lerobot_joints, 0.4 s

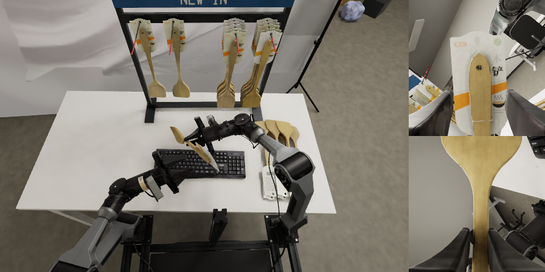R joints 20 109 -79 79 64 17, 284 84 251, -15 93 -35, -52 -37 -77, 15. L joints -14 45 -18 65 -67 -4, 139 80 355, 31 -92 21, -50 -35 -79, 50. Camera -146 24 1016, 51 0 -86, 0 -100 0
{"right_j1.pos": 19.7, "right_j2.pos": 109.2, "right_j3.pos": -79.1, "right_j4.pos": 78.9, "right_j5.pos": 63.8, "right_j6.pos": 17.1, "right_grip.pos": 15, "left_j1.pos": -13.7, "left_j2.pos": 45.4, "left_j3.pos": -17.8, "left_j4.pos": 64.8, "left_j5.pos": -67.3, "left_j6.pos": -4.1, "left_grip.pos": 50}

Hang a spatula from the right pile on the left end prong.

{"right_j1.pos": 19.7, "right_j2.pos": 109.2, "right_j3.pos": -79.2, "right_j4.pos": 78.9, "right_j5.pos": 63.8, "right_j6.pos": 17.1, "right_grip.pos": 0, "left_j1.pos": -29.3, "left_j2.pos": 54.4, "left_j3.pos": -16.5, "left_j4.pos": 46.6, "left_j5.pos": -66.2, "left_j6.pos": 14.5, "left_grip.pos": 50}
